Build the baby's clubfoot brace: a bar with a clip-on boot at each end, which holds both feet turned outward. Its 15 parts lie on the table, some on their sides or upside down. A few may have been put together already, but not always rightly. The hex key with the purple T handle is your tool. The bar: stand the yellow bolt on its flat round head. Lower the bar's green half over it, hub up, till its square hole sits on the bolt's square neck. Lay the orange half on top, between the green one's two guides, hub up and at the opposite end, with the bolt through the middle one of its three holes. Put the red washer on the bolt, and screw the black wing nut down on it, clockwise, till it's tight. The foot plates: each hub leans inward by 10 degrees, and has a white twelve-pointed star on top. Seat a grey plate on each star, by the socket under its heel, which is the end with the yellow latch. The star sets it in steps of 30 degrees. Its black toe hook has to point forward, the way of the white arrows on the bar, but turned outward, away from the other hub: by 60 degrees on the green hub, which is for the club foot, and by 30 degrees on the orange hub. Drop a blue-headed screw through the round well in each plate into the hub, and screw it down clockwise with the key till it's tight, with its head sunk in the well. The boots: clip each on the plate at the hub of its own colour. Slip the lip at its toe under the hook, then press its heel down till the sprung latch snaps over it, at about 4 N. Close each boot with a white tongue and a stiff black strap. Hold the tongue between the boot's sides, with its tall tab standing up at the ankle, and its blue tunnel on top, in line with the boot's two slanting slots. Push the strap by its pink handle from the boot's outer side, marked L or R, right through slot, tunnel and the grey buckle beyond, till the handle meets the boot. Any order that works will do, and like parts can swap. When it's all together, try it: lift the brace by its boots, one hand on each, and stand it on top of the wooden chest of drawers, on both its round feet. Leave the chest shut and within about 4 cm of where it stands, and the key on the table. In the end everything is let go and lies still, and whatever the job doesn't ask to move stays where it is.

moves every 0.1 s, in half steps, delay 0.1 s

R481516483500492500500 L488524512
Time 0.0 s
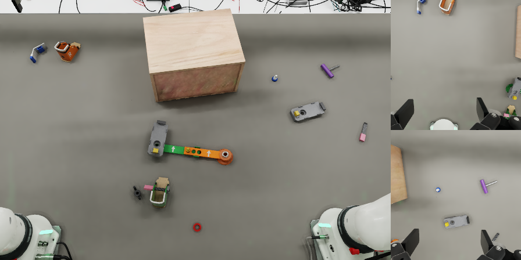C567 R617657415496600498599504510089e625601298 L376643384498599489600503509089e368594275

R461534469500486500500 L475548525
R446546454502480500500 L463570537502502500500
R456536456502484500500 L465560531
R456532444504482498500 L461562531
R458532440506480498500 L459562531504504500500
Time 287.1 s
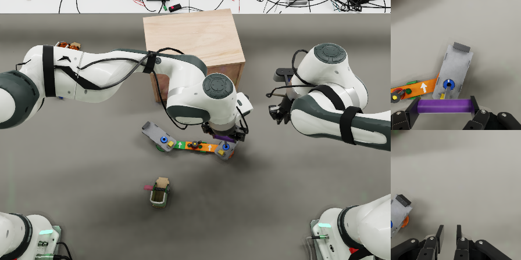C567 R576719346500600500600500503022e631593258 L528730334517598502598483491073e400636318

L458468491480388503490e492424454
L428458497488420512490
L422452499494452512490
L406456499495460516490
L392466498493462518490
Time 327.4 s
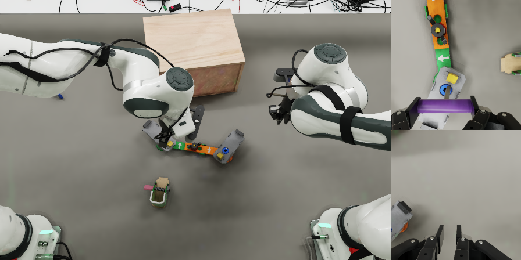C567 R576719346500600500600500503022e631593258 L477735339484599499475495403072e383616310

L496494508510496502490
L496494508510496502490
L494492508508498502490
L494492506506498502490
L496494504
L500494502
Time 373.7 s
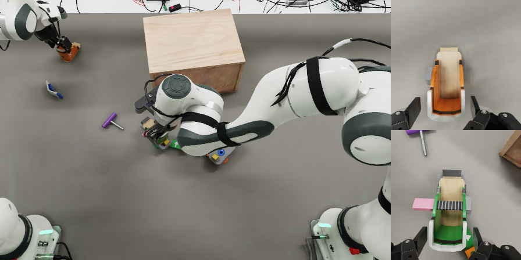C567 R473736341481598507569508572069e587618304 L359747440505599512594499466074e354631323

L506498504
L506498504
L506498504
L504498504
L502498502
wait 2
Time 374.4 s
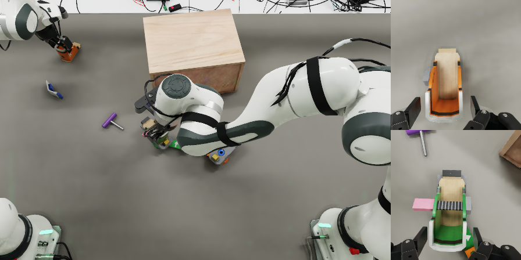C567 R473736341481598507569508572069e587618304 L360747441505599513594499466074e354631323

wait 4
R504472498 L500502500500500500460
R510442496 L500502500500500500460
R512442496 L500502500500500500460
R520424497 L500500500500500500460
R526414495 L500502500500500500460
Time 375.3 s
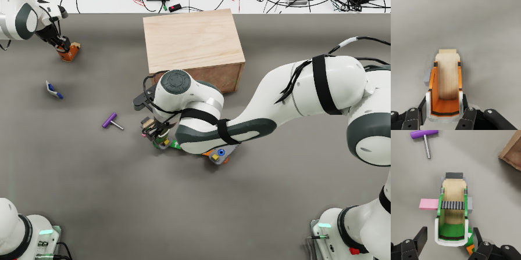C567 R473729341481598506569509572069e589616303 L360747441505599513594499466049e354631323

R526434495 L500502500500500500460
R554456494498502498500 L500484500500500500460
R580478491494506498500 L500466500
R588492491492506498500 L500460500
R602500494492506498500 L506448492
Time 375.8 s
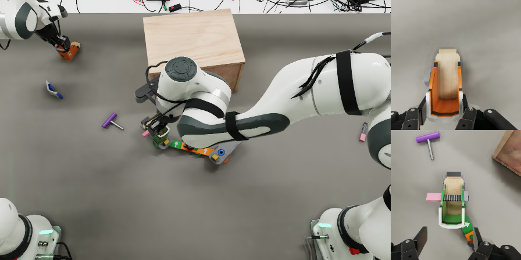C567 R479720340482598503570511570069e595610299 L360745441505599513594500466049e354630323

R606504494492506498500 L513440484
R612506492492508498500 L517438477496502500490
R590504495496506500500 L515450475
R590504495496506500500 L523448463496504500490
R592504493496508500500 L534446453
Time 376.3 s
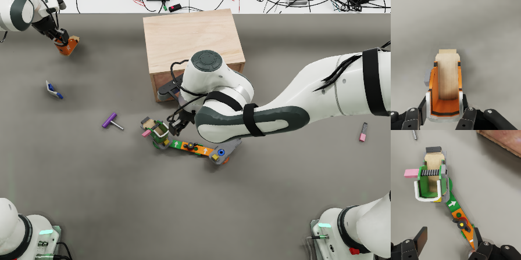C567 R495722339484599495573515567069e603604295 L363735441506599513594499465049e356626320

R602506494494508500500 L542440441496504500490
R586504499498508500500 L534448447496504502490
R590504499498508500500 L536454437496504502490
R594504497496508500500 L542462431494504502490
R604504496494508498500 L551466422494504502490
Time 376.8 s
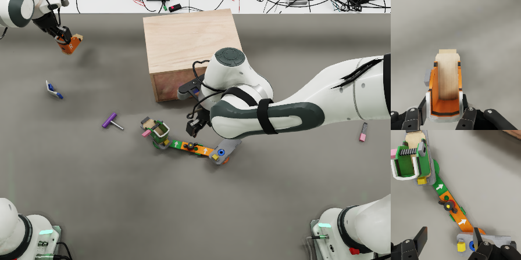C567 R509724338484598488575520563069e608601290 L371727434507599512592498461049e358619314

R588502499498508498500 L540472433
R594502499498508496500 L543474429
R598502495496508496500 L547478426496500502490
R608504496494510496500 L555478418
R592500501496508496500 L542482431498500502490
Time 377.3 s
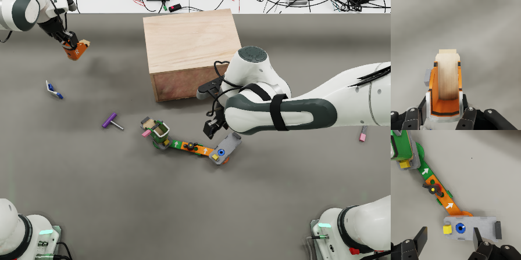C567 R524725337485597482578523559069e612598284 L381723424508599509591497458049e361612308

R596500501498508494460 L544480432500500502490
R600500500496508494460 L546480432500500502490
R608502498494510496460 L553478426500500502490
R590502501496508496476 L540482439
R594502501496510496490 L542480437502500502490
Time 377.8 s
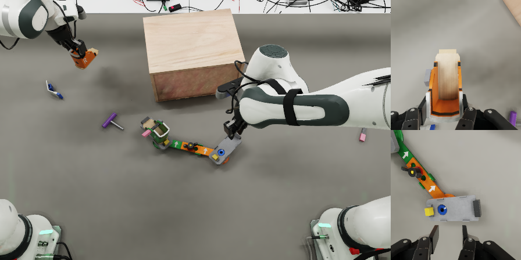C567 R539727336487596477581524554027e615596279 L392721413508600506589496455049e364606301

R596502499496510496500 L544478434502500500490
R606502496494510496500 L553478428502502500490
R590500497496508496500 L540480439
R592500497496508496500 L542480437
R594500497494508496500 L544478436502500502490
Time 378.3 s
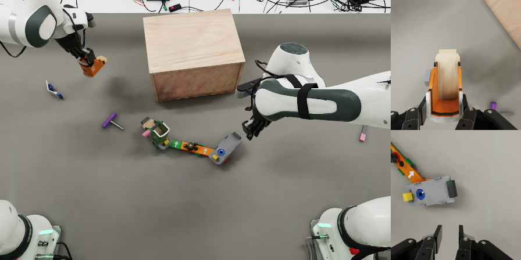C567 R554729336489595471583525550028e618595275 L402719402509600504588494452049e367602294

R604502496492510496500 L553478428
R586500497496508496500 L540480441
R590502497496510496500 L540480439502500502490
R594502495496508494500 L542478437
R606504494494508494500 L551478430502502502490
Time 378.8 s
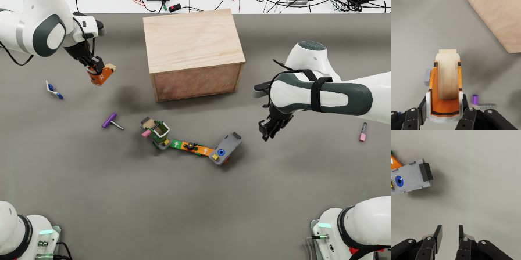C567 R568730335489593465586526544028e620594274 L412717392509600503586493450049e371599287

R590502497496506494500 L538480441
R596504497496506492500 L540478439
R602504496496506490500 L540478437502500502490
R612506494494506490500 L549476430
R596504495496504492500 L536480441
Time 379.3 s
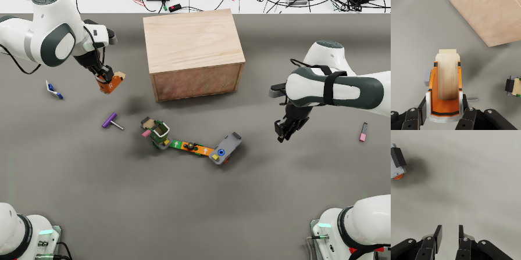C567 R583732335490591460588527538028e622594274 L423714381510599502585492447049e373596281

R598504495496504492500 L538478439502500504490
R602504494494504490500 L540478437500500504490
R610506492492506488500 L548478432500502502490
R592506493494504490500 L536480443
R592508495494504492500 L538480443
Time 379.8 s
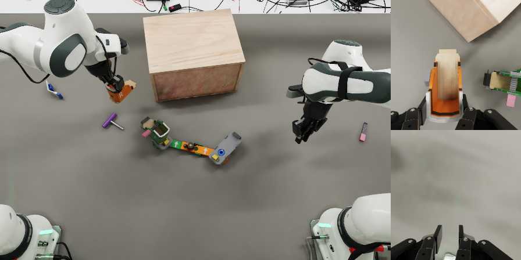C567 R599732334491589455591526533028e624594275 L434712371511599500583491444049e376595275

R596512493494504490500 L542480441500500504490
R606514494492506490500 L550480436
R588514493492504492500 L540482447
R590516493490504492500 L544484450500500502490
R594520493490504492500 L546486450
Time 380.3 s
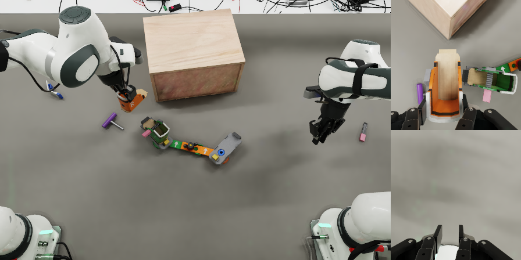C567 R613733333493587451593524529028e627594277 L445710362511599499581491443049e378594271

R604520496488504490500 L556488446500500502490
R586518499490504492500 L544488456
R588516501490504492500 L550488458500500502490
R592516503488504492500 L555488462500500502490
R604516502486504490500 L567488460500502502490
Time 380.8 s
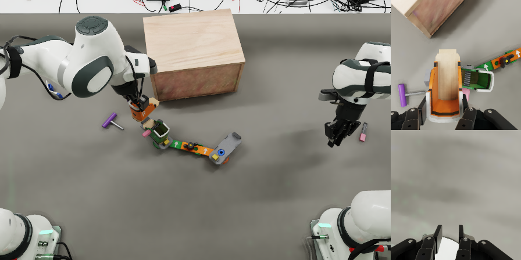C567 R628735332495584446595521525028e630595281 L455710353511599498580490441049e380594269

R586516503488504492500 L555490470
R590518503488504492500 L561492472
R594518501488502490500 L567498474498502502490
R606518500488502490500 L577500473
R586516501490502492500 L565504482
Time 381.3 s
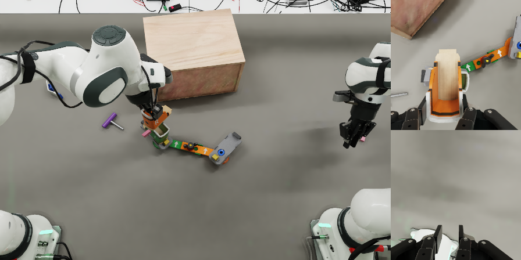C567 R643737331497581441596519520028e633597287 L468709345512599497578488439049e381594270

R590516501488504492500 L567506486498504504490
R596516499488502490500 L569508486500504504490
R606516498486502488500 L579508483500504504490
R588516499490502490500 L564506488
R590516499488502490500 L568510488500504504490
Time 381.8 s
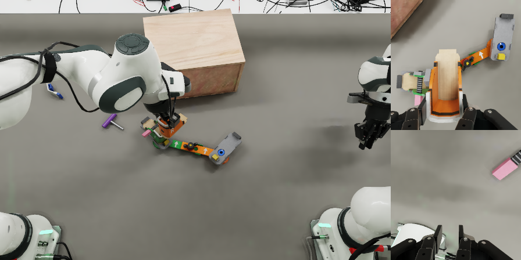C567 R658738331498577436597516516028e638599293 L481709338513599495576487437049e384596275

R596516497488502490500 L572512491
R608516498486502488500 L582516489500504504490
R592516497488502490500 L568514492
R594516497488502490500 L572518493500504502490
R598516497488502490500 L576522497
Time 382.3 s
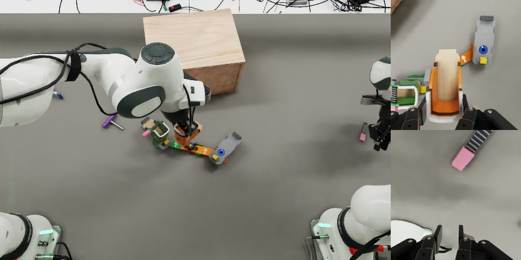C567 R672740330499573432598513512028e642603299 L494712333513599493574485435049e389600283

R608516498486502488500 L584524495502504502490
R592514497488500490500 L570522498
R596516497488500490500 L572526501500502504490
R600516496486500488500 L572530505502502504490
R610516494486502488500 L580532505502502504490
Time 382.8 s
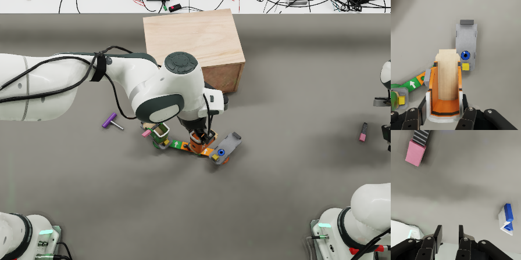C567 R686742330501569428599509509028e647608306 L507715328513599490572484433049e395606290

R592514495488500490500 L566528506
R594514495488500488500 L558532510504502502490
R592512495488500488500 L545532516
R590510495488500488500 L539530519506500502490
R584508495488500490500 L535526519506500502490
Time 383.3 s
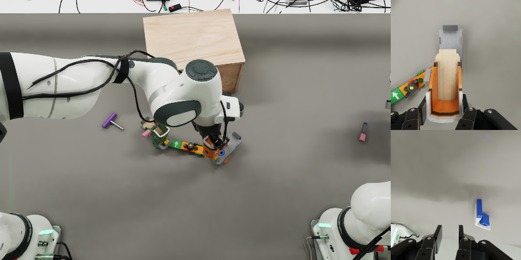C567 R700744329502565424600504506028e652613312 L516720326513598488570482431049e401612295

R576508495490498490500 L531522519506500502490
R558506496492498492500 L523516519506500504490
R542504497494496492500 L521520521506500504490
R532500497494496494500 L517522521508498504490
R526498495496496494500 L517524523508498504490
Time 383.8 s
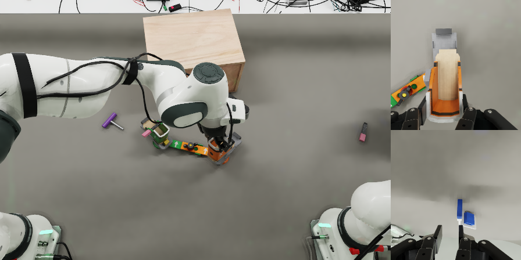C567 R707745329502563422600503505028e654617315 L520723325513598487570482431049e404615298

R524498495496496494500 L517524521508498502490
R524498493496496494500 L517524521508500502490
R520500495496496496500 L519524521508500502490
R514502496 L519524521508500502490
R508502500 L517518521508498500490
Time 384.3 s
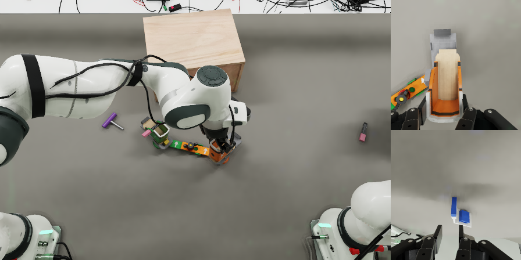C567 R709745328504562421600501506028e655617315 L521726325513598487569482430049e406617299

L515514521508498500490
L513508522508498500490
L511506522508498500490
L511506522508498500490
L511506520508498500490
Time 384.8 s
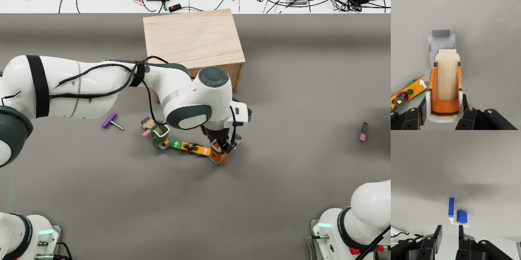C567 R710745329505561421600501507028e654618316 L522727326513598487569482430049e407619300

L509506516506498500490
L508506510
L506504506
L502502504
hold
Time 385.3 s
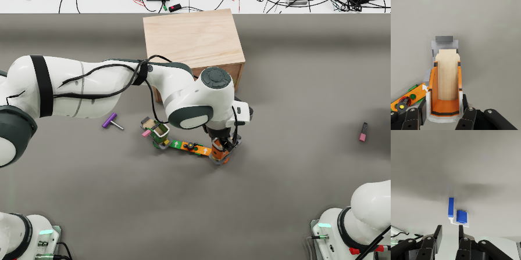C567 R710745329505561421600500507028e654618316 L523728328513599490570484430049e408620300

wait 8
L498500502
L498502504
L498504506502498502490
L500506508
L500506508
L502506506
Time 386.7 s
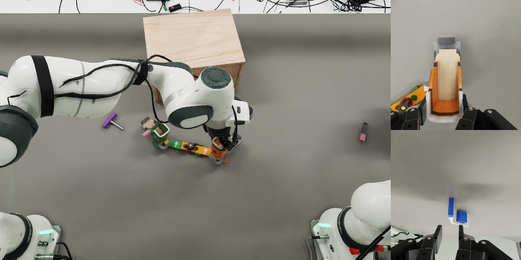C567 R710745329505561421600501507028e654618316 L523729329512599491570485431049e408620300

L506508506
L506508504
L508510504
L510510502
L512512502
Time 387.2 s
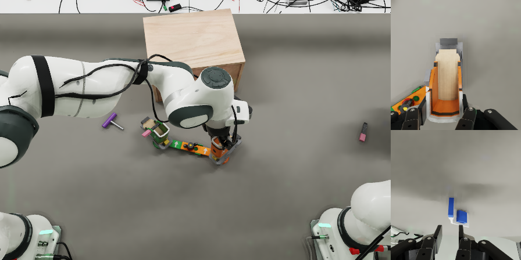C567 R710745329505561421600501507028e654618316 L523729330512599491570485431049e408620300

L512512502
L512512504
L512512504
L512510504
L512510504500498498490
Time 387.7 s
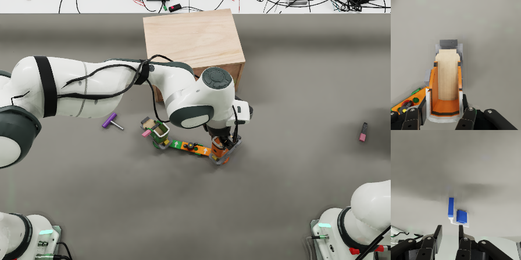C567 R710745329505561421600501507028e654618316 L524730330512599491571485431049e409621301

L512508504
L510508504
L510508502
L510508502
L510508502500500498490
L512508504
L512510504502500498490
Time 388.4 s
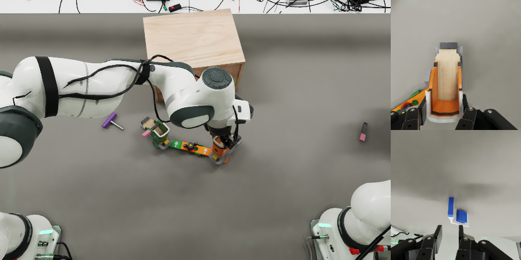C567 R710745329505561421600501507028e654618316 L525730331513599492571485431049e409622301

L510508504
L508506502
L508504502
L506504502
L506504502
L504504502
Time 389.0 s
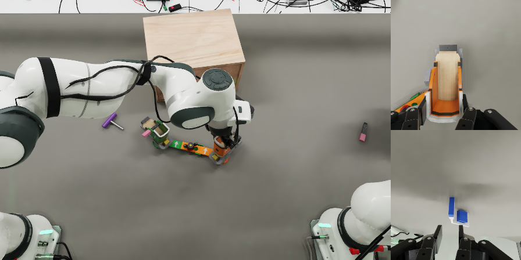C567 R710745329505561421600501507028e654618316 L525731332514599493571486431049e410622301

L504502500
hold
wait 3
L498502498500500498490
L498504498502498496490
L496504496
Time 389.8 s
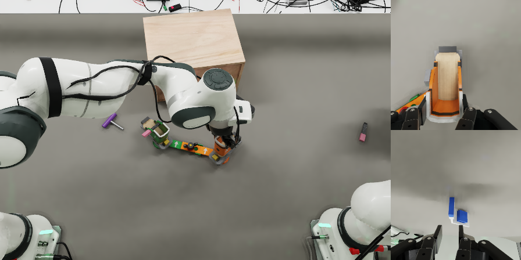C567 R710745329505561421600501507028e654618316 L526731332514599493571485431049e410623301

L494506494504500494490
L492506494504500494490
L488506494506500494490
L482504491506500496490
L478504491506500496490
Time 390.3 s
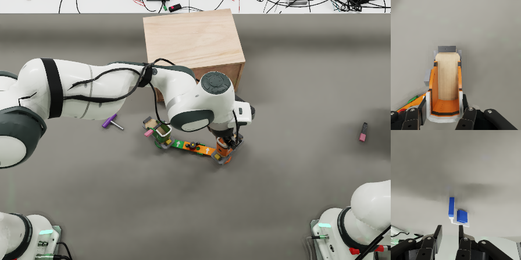C567 R710745329505561421600501507028e654618316 L528732332518598495571484431049e410622301

L476502491506498496490
L474502491506498496490
L472502491508498496490
L470504491508498496490
L470506493508498494490
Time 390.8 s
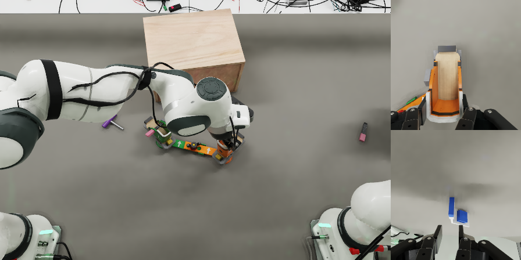C567 R710745329505561421600501507028e654618316 L528733331521598499571484431049e409621300

L470506493508498494490
L470506493508498496490
L472506493508498496490
L472506493508498496490
L472506491508498496490
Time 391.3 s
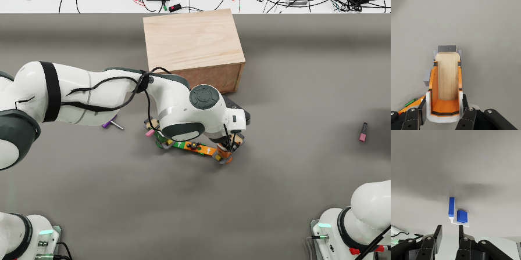C567 R710745329505561421600501507028e654618316 L528734330526597503570483431049e408619299

L472508493508498498490
L474510493506498498490
L474514493
L476518493
L476518493
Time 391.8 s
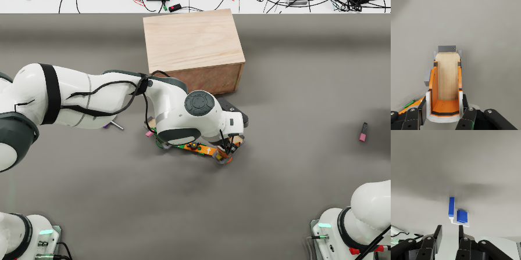C567 R710745329505561421600501507028e654618316 L528735330528596506570484431049e408618298

L474518493
L474518493
L474518493
L474518493
L474518493
L474518493
L474518493
L474518493
L474518493
L474518493
L474518493
L474518493
R500516494 L486508496
R500530488500502498500 L498496500
R501542484 L498496500
R503546484 L498496500
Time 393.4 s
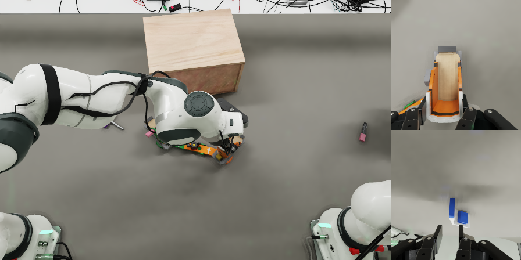C567 R709746327505562421600501506028e655618316 L528735330528596506570484431049e408618298

R504544486 L496496500
R506542490 L496496500
R506536492500502498500 L496496500
R508534494 L496496500
R508528494 L496498500
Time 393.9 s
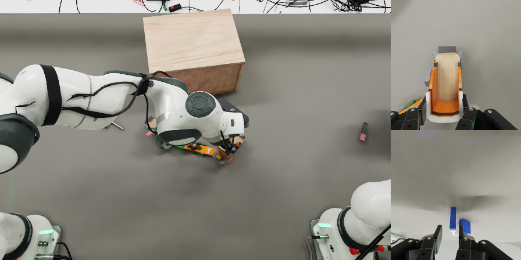C567 R709752325504562422600501506028e656619317 L528735330528596506570484431049e409618298

R508528494 L496498502
R506528494 L496498502
R506526494 L496498502
R506522496 L496498500500500502521
R508518498 L496498500500500502521
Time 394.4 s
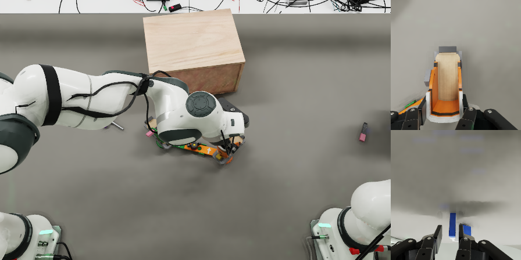C567 R709754324504562422600501505028e656620318 L528735330527596506571485431049e409618298

R508516500 L496498500500500500521
R508514500 L496498500500500500517
R508514500 L496500498
R508510500 L496500496
R508504502 L496500496
